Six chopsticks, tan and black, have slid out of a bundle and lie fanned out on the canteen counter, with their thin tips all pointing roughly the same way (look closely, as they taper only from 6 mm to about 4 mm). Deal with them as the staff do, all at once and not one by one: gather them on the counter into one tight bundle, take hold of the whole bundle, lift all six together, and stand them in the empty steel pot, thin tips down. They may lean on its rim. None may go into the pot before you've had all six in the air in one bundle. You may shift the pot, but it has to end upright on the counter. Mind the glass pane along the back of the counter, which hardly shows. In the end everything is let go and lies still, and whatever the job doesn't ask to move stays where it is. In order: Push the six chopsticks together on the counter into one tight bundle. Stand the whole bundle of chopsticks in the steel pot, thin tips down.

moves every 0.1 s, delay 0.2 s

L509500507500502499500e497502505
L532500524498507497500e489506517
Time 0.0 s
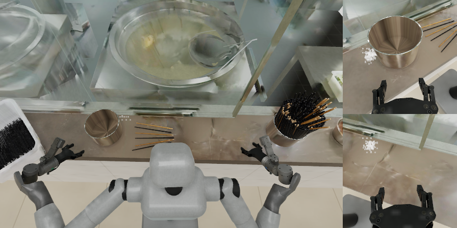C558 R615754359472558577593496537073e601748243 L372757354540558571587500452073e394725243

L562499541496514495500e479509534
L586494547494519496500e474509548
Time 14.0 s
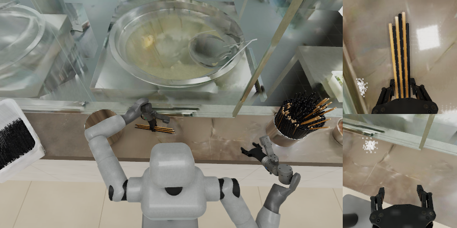C558 R615754359472558577593496537073e601748243 L477798407521598497485500401035e413712351

L499500500500500500466
L499494500
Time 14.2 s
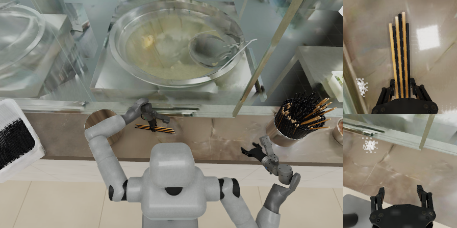C558 R615754359472558577593496537073e601748243 L477798407521598497485500401035e413711351

L500488500
L500490500
L501489501
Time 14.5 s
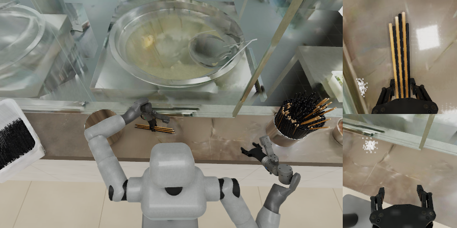C558 R615754359472558577593496537073e601748243 L477796407520598497485500401035e412711351

L500486500e502484500
L501489501e503483500
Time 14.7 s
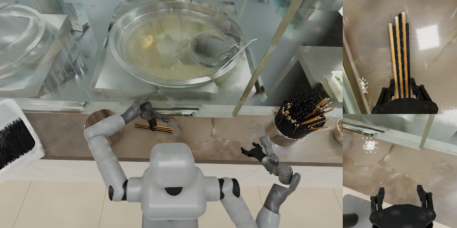C558 R615754359472558577593496537073e601748243 L477795407520598496484500401035e412709351

L499490502
L500488500
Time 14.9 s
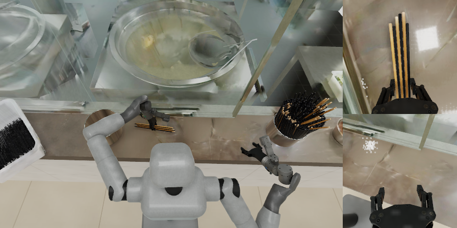C558 R615754359472558577593496537073e601748243 L477792407521598496485500401035e412707351

L501490500
L501496500
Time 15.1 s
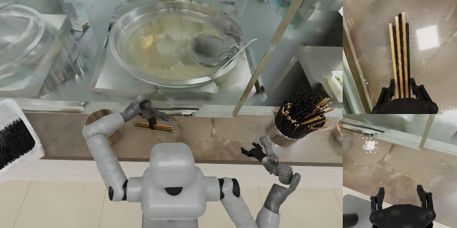C558 R615754359472558577593496537073e601748243 L477790407521598497485500401035e413704351

Le502494500
Le502495500
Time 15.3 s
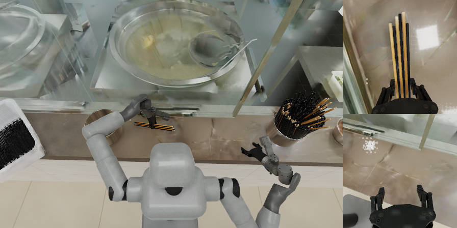C558 R615754359472558577593496537073e601748243 L477789407520598497485500401035e413703351

hold
hold
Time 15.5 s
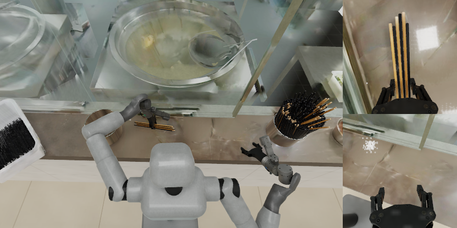C558 R615754359472558577593496537073e601748243 L477789407521598497485500401035e413703351

hold
hold
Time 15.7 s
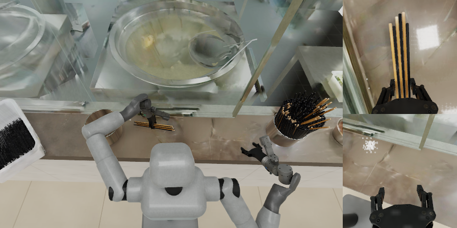C558 R615754359472558577593496537073e601748243 L477788407520598497485500401035e413703351

hold
hold
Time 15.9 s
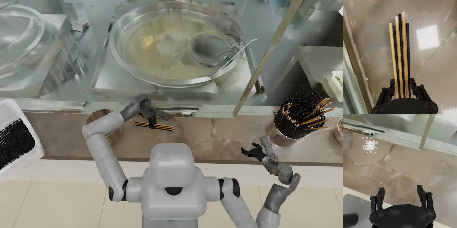C558 R615754359472558577593496537073e601748243 L477789407521598497485500401035e413703351

hold
hold
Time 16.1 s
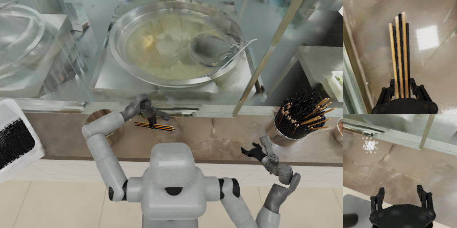C558 R615754359472558577593496537073e601748243 L477789407521598497485500401035e413703351

L493492504502502500490e495496496
L475472511509507501490e480489486
L454450517516511503490e464483472
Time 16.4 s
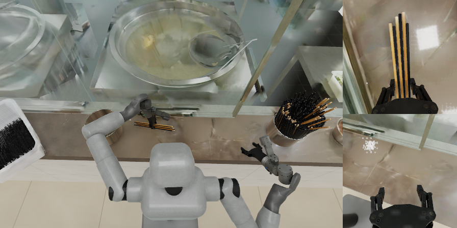C558 R615754359472558577593496537073e601748243 L476788407521598497483501401035e411702350

L446436516519512504490e458482463
L450440511518511504490e463487463
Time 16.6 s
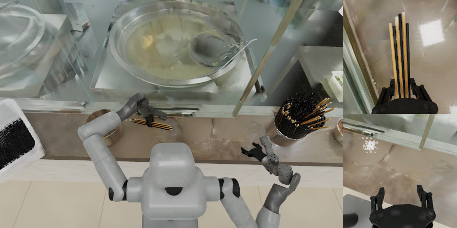C558 R615754359472558577593496537073e601748243 L467779410517598506474511404035e405699345

L466459506512507503490e476493474
L486482502505502501490e491498489
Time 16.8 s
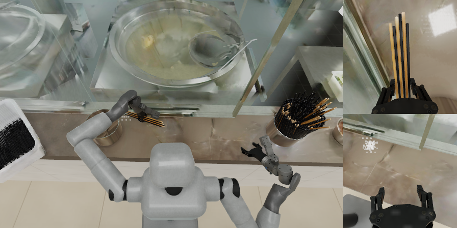C558 R615754359472558577593496537073e601748243 L458769412515598515467520408035e400696339

L497495500
hold
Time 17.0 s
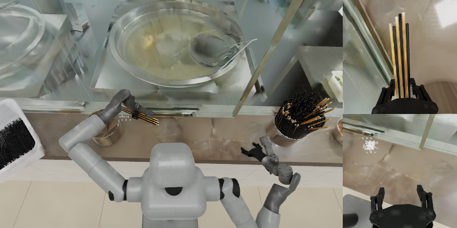C558 R615754359472558577593496537073e601748243 L452762413514597522463525411035e396695334

hold
hold
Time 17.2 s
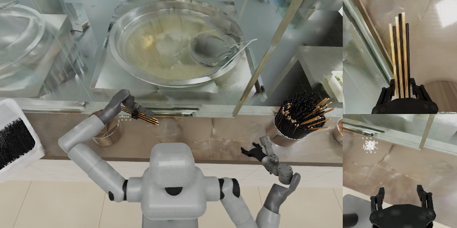C558 R615754359472558577593496537073e601748243 L452762413514597522463525411035e395695334

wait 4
L486497502500493499490e496499494
L453489506499477494490e483498478
L418484505499461488490e471500458
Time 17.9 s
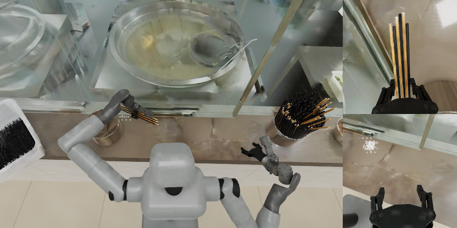C558 R615754359472558577593496537073e601748243 L450761413514596523467526409035e394695332

L401485499499453484490e466506447
L412491490498457483490e472511450
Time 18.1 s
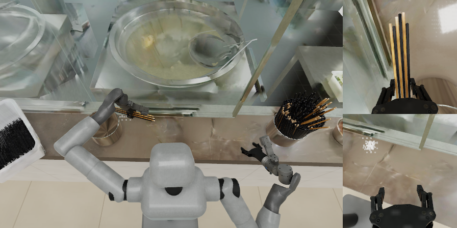C558 R615754359472558577593496537073e601748243 L440759413515596524486526405035e391695327

L442497490499471487490e483510465
L476499495500488495490e493505485
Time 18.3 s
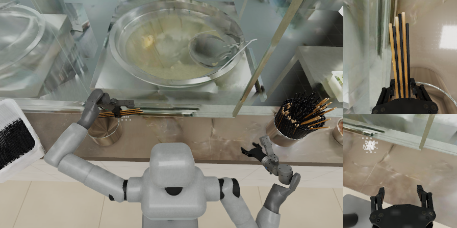C558 R615754359472558577593496537073e601748243 L420756412518594529522525406035e385696317

L495500499
hold
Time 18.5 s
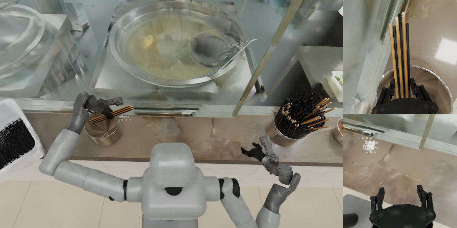C558 R615754359472558577593496537073e601748243 L410755410519593532540522411035e382698310

hold
hold
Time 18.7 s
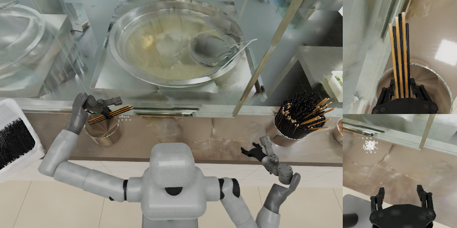C558 R615754359472558577593496537073e601748243 L410755410519593532540523411035e381699310

L499505498500500496490
L497509497500500492490
L493512497500499491490
L493512498500499491490
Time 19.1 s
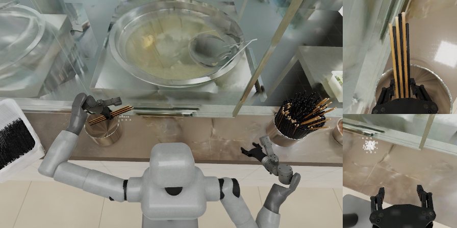C558 R615754359472558577593496537073e601748243 L410756409523592532541521411035e381699309

L493511498500499491490
L493511497500498491490
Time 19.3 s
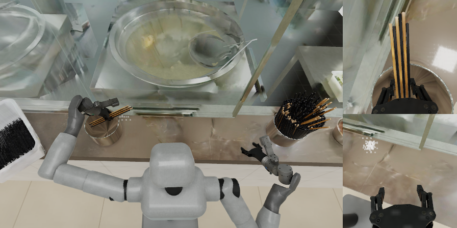C558 R615754359472558577593496537073e601748243 L409759409531589533542518411035e380702307

L493512497500498490490
L493512497501499490490
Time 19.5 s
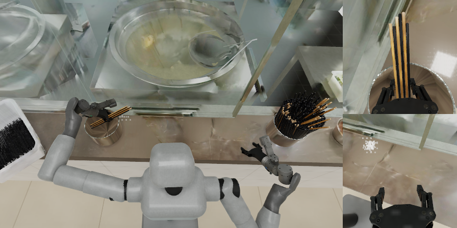C558 R615754359472558577593496537073e601748243 L408760408535588533544516412035e380703306

L492512497500499491490
L493512497500499492490
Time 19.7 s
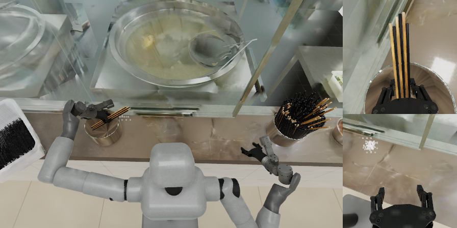C558 R615754359472558577593496537073e601748243 L407762408541584534545514412035e379705305

L495509498500499495490
L495509497499499495490
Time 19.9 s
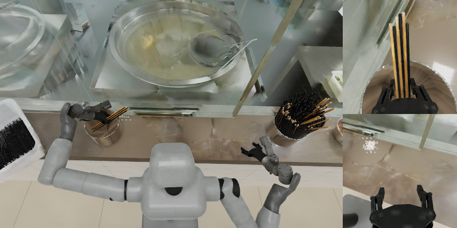C558 R615754359472558577593496537073e601748243 L406765407548580535547511412035e379706303

L496508498500499494490
L494510497499499495490
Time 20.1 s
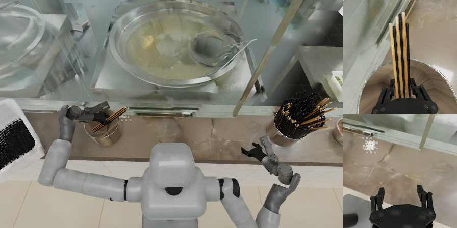C558 R615754359472558577593496537073e601748243 L406766407550579536547510412035e379707303

L495509497499499495490
L496508498500499495490
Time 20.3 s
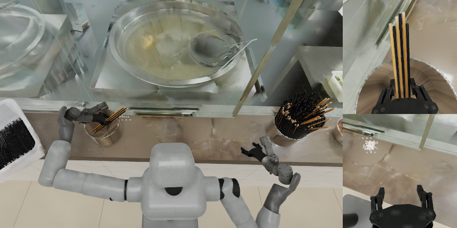C558 R615754359472558577593496537073e601748243 L405767407553577536548508413035e378707303

L496507498500499496490
L495507498500499496490
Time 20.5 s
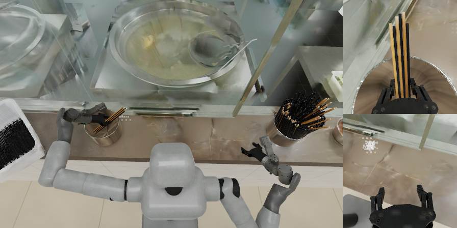C558 R615754359472558577593496537073e601748243 L404768406556574536549506413035e378708303

L497505498500500497490
L497506497499499498490
